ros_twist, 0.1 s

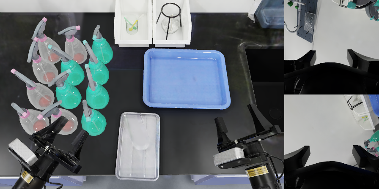R 221 -242 291, 97 23 4, -10 55 -83, 86. L 188 176 291, 84 -54 8, 55 81 -23, 64. Camera 5 5 860, 44 -1 -90, 0 -100 1

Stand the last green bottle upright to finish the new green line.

right_twist: {linear: {x: 0.000, y: 0.000, z: 0.000}, angular: {x: 0.00, y: 0.00, z: 0.00}}
right_gripper: {position: 0.086}
left_twist: {linear: {x: 0.000, y: 0.000, z: 0.000}, angular: {x: 0.01, y: -0.05, z: 0.00}}
left_gripper: {position: 0.064}
